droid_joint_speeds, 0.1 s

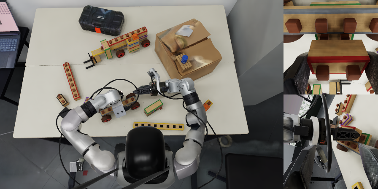R joints -72 -35 29 31 88 72 31, 324 28 174, 0 96 -26, 49 -23 -84, 57. L joints -89 63 -81 -6 18 -12 -74, 313 142 85, 22 10 -97, -40 92 1, 63. Camera 14 3 1034, 32 0 -95, -2 -100 -1

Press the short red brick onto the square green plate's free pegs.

[0.00, -0.01, 0.03, 0.00, 0.02, -0.01, 0.00, 0.29, 0.00, 0.01, 0.00, -0.02, 0.00, 0.01, 0.00, 0.72]
